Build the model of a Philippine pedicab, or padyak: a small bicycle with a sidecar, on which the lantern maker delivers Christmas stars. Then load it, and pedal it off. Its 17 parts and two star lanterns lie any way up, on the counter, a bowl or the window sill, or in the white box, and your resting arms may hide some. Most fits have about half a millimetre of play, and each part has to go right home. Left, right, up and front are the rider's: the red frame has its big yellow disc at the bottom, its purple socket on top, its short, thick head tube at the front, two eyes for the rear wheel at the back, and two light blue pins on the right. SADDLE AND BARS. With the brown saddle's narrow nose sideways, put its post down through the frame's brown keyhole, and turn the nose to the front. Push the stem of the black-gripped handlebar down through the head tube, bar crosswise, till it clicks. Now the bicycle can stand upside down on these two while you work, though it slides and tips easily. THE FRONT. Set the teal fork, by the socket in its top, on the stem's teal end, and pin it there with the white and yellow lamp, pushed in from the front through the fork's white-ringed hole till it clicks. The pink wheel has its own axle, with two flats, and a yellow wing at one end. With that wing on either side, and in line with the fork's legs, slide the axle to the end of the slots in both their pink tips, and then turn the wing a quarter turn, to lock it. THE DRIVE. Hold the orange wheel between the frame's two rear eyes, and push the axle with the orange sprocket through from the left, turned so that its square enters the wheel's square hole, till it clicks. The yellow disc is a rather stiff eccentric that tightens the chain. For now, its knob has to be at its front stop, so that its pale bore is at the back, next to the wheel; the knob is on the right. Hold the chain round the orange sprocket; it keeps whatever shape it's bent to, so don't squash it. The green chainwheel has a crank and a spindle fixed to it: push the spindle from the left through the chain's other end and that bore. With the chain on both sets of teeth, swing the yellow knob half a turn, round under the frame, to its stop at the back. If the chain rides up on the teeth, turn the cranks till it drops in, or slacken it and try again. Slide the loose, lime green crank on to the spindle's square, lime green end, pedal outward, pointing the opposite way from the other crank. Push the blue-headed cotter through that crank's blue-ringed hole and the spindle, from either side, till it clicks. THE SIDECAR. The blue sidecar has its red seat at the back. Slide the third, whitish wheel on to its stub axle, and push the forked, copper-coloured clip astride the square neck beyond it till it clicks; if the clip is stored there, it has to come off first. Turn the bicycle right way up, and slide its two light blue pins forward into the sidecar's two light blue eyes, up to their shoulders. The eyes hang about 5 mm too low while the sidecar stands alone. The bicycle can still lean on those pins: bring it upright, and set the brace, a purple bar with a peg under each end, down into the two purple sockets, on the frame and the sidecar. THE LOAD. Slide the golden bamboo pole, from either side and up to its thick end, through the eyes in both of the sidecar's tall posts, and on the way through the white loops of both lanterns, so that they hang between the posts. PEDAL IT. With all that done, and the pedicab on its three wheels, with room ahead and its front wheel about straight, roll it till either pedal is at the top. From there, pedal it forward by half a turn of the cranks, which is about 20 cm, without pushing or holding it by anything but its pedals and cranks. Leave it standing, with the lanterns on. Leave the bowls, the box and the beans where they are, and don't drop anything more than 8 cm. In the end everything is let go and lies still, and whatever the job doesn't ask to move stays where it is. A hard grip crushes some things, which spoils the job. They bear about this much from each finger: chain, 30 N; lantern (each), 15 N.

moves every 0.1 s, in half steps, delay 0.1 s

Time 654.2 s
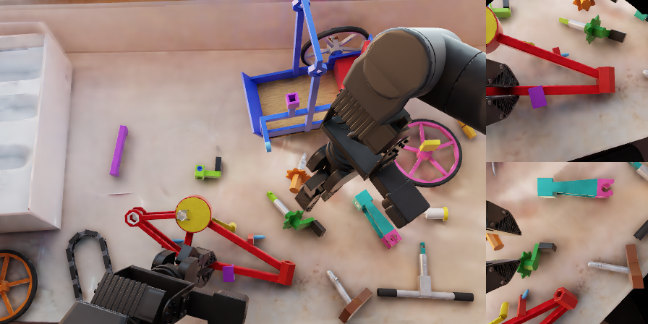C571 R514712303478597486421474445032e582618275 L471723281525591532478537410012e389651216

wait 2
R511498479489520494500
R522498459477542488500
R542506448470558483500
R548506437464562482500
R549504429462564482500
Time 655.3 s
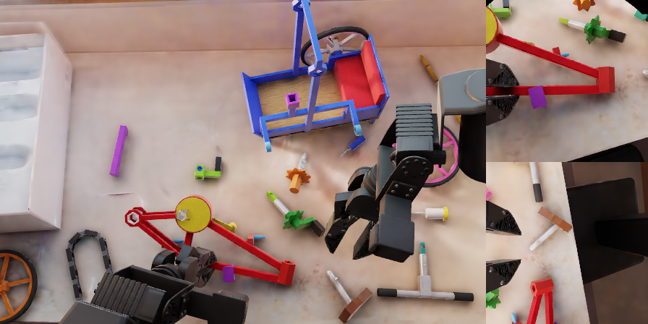C571 R526710282475589462406488533032e602618261 L471723281525591532478537410012e389651216

R542498425460566482500
R527516429470550487500
R512534437479534491500
R500522460488516496500
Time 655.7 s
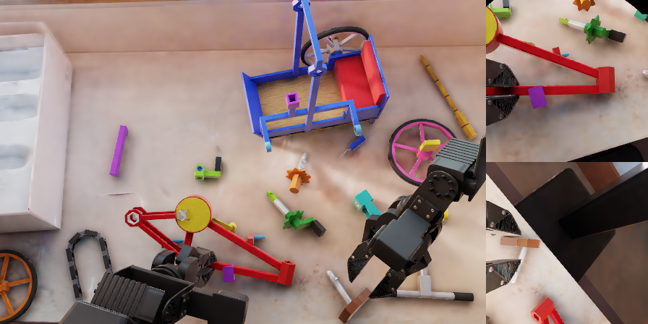C571 R532711269466582454428509569032e613617250 L471723281525591532478537410012e389650216

R500508484
hold
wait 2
R497510493
R494518489
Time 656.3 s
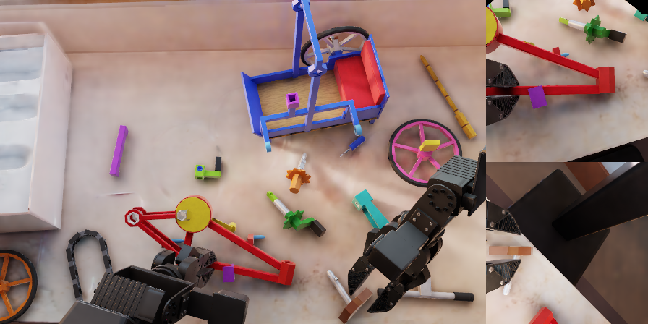C571 R532713265465581453431512572032e614618249 L471723281525591532478537410012e389650216

R494520485
R498512490
R497510493
R495512493
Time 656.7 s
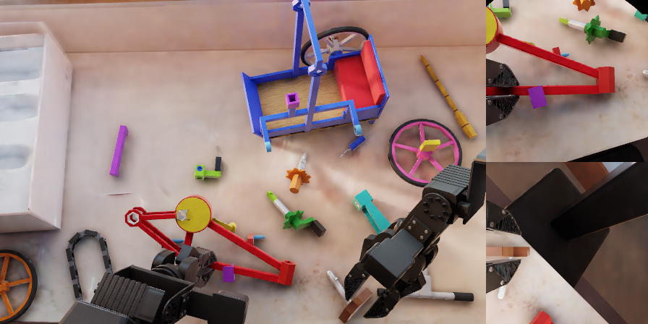C571 R530716264465581453431512572032e613619249 L471723281525591532478537410012e389650216

R495514491
R497514491
R497514491
R499510494
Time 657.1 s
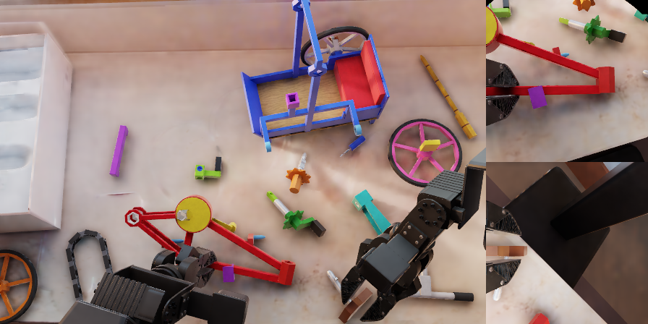C571 R529718262465581453431512572032e612620249 L471723281525591532478537410012e389650216

R501506496500500500467
R500504498500500500467
R500502498500500500477
R502502498500500500487
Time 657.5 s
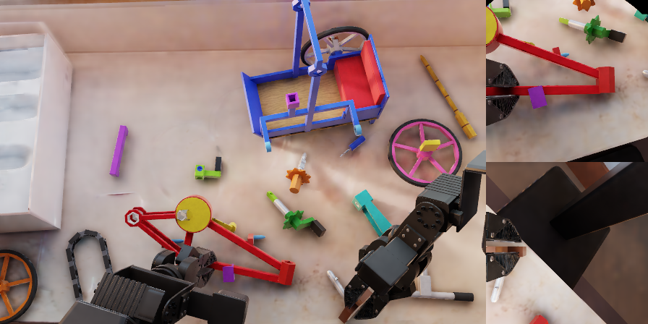C571 R529719262465581453431512572014e612620249 L471723281525591532478537410012e389650216

R500502498500500500487
R500502498500500500487
R502502500
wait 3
R500466502500510500490
R497430506498518500490
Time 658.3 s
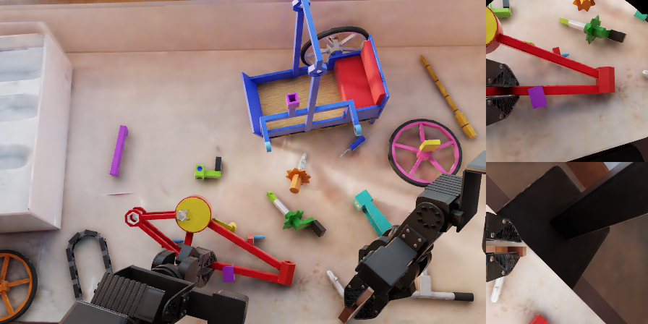C571 R529718261464581453432512573014e613620248 L471723281525591532478537410012e389650216

R488444523502544500490
R485476534504570501490
R490492525500578500490
R486494522498576500490
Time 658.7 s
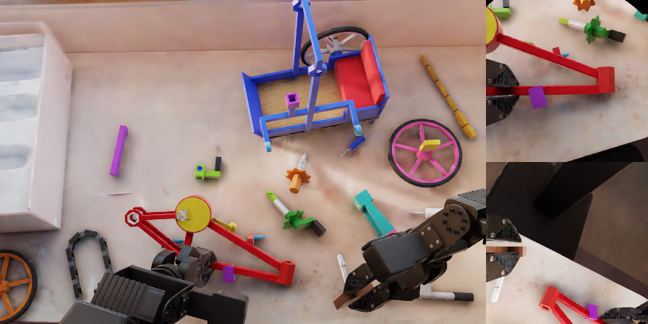C571 R527711266449581471466512593014e620614239 L471723281525591532478537410012e389650216

R485492522500574500490
R486492522500574500490
R487494520498572500490
R487494520500568500490
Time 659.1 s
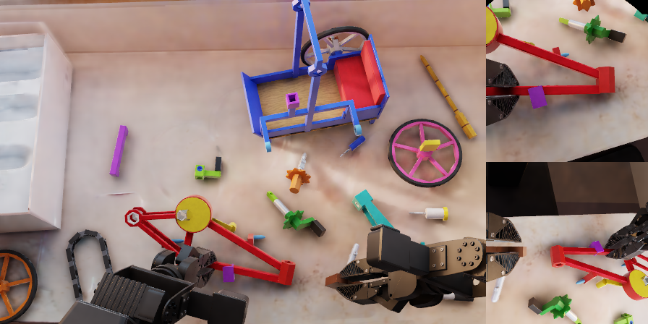C571 R525711272442581504524512596014e623613232 L471723281525591532478537410012e389650216

R485494520500568500490e498524484
R485494520500568502490e494534487
R482522509499546504490
R486550500497526504490
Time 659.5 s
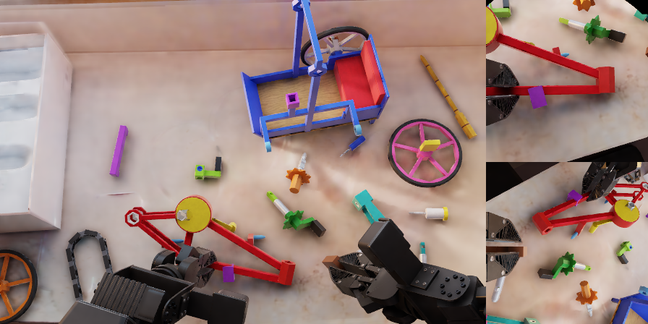C571 R524712278452582532567511573014e623617229 L471723281525591532478537410012e389650216

R494538499498512502490
R494512497
R495496503
R495496503
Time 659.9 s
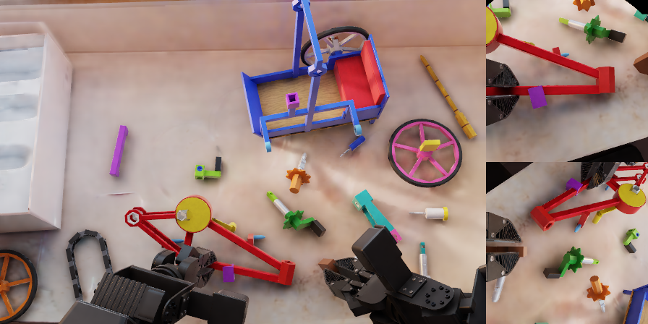C571 R523718277454582535573512567014e621622230 L471723281525591532478537410012e389650216

R495496503
R495496503
R498496502
R498498502
R500498502
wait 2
R500504500
R500510498498498498490
R501514496
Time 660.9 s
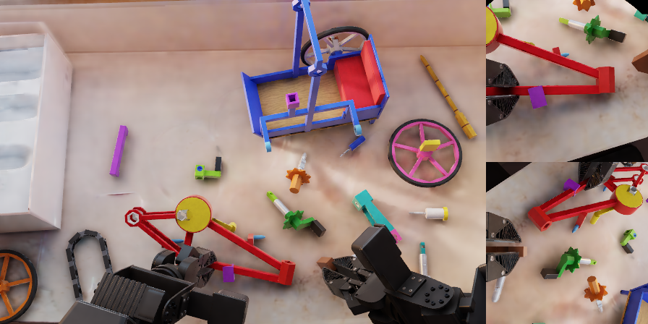C571 R523718278454582535573512568014e621622230 L471723281525591532478537410012e389650216

R500510498
R502506498
R501506496
R501504496
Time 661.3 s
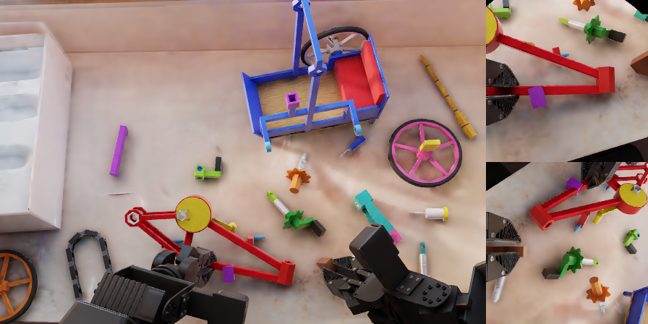C571 R523719278454582534572512568014e621623230 L471723281525591532478537410012e389650216

R501504496
R501504496
R501504496
R501502496
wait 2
R500502500500500500530
R500500500500500500530
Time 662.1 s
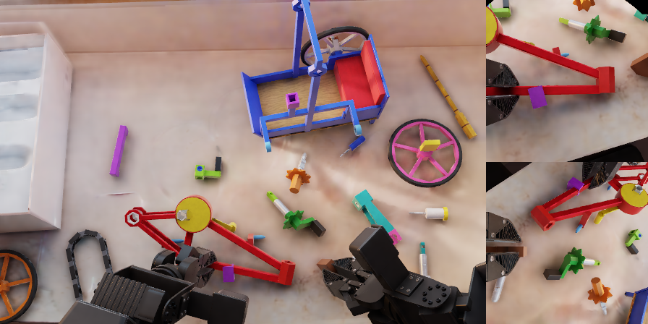C571 R523719277454582534572512568017e621623230 L471723281525591532478537410012e389650216

R500500500500500500525
R500500500500500500510
hold
hold
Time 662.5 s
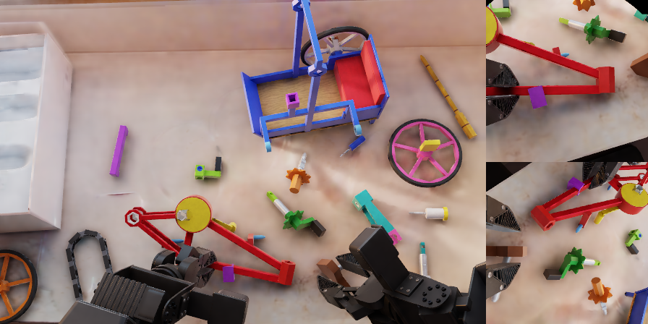C571 R523719277454582534572512568042e621622229 L471723281525591532478537410012e389650216

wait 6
R516472488500500500491
R532446477500500500491
R522462491502502500493
R503490507
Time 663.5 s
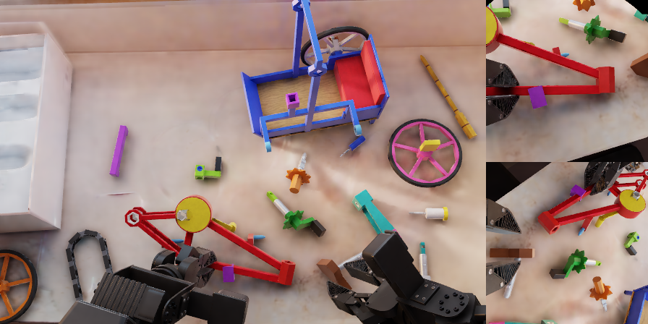C571 R526714274454582534572513568035e623618227 L471723281525591532478537410012e389650216

R497502508
R499502506
R501500504
R501500504
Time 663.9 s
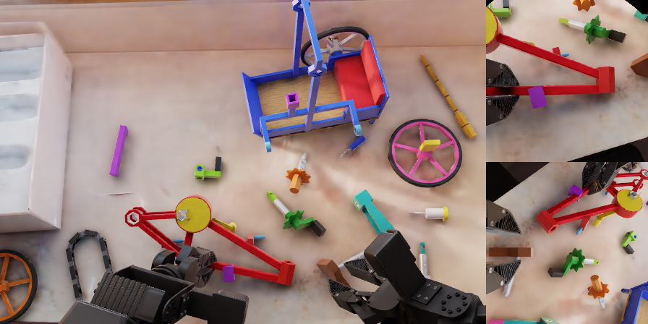C571 R526713275454582534573513568034e624618227 L471723281525591532478537410012e389650216

R501500504
R501500504
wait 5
R495508503502502502500
R491516509
R491522503
R494514499
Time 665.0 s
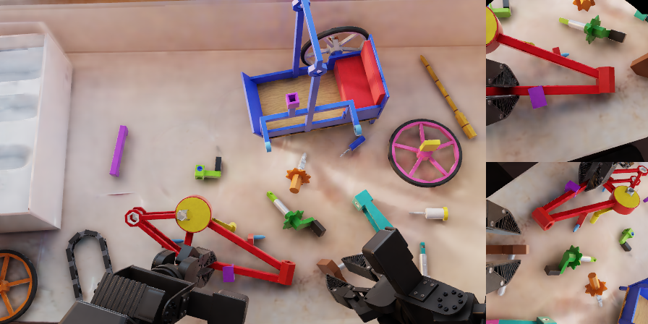C571 R524715277454581536573512567034e623620227 L471723281525591532478537410012e389650216

R496510499
R494512501
R494514501
R494514501
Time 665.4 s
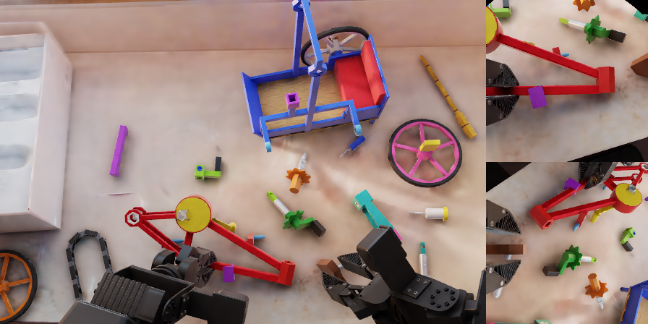C571 R524717278454581536573512567034e622622229 L471723281525591532478537410012e389650216

R494514501
R494510499
R499506496500500500466
R501502496502500500466
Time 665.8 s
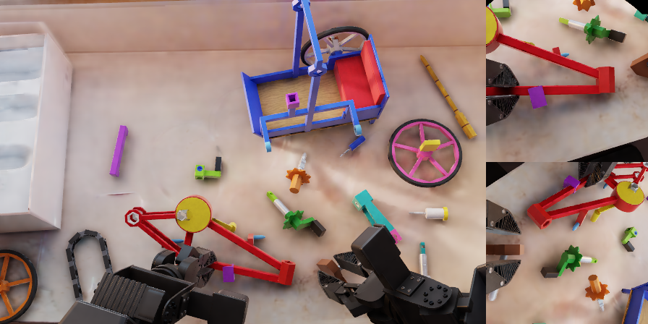C571 R522719278453581536573512567029e621623230 L471723281525591532478537410012e389650216

R501502494500500500476
R503502494498500500487
R503502494498500500487
R503502496500500498487
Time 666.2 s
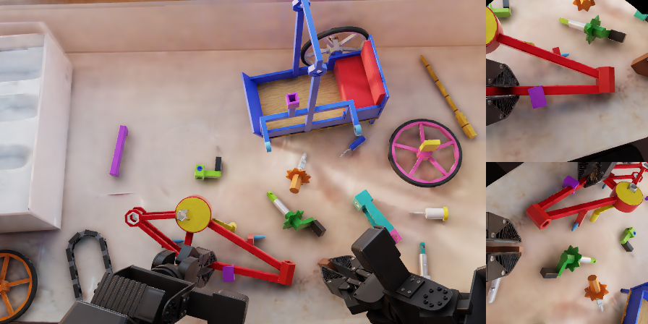C571 R522719278453580537573512567014e621623230 L471723281525591532478537410012e389650216

R501502496
hold
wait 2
R500468498498502500490
R502432498498506500490
